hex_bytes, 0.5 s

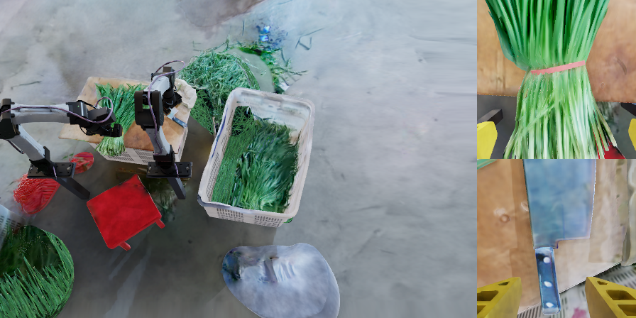R -337 1259 911, -7 99 8, 66 -2 75, 47. L -611 1220 753, 3 95 32, 100 -1 -7, 94. Camera 1703, 0 89 45, 100 0 0

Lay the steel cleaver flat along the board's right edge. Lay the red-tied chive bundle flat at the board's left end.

7FB7FC7FE7FB7F780D8077FA7FD7FD800800800000
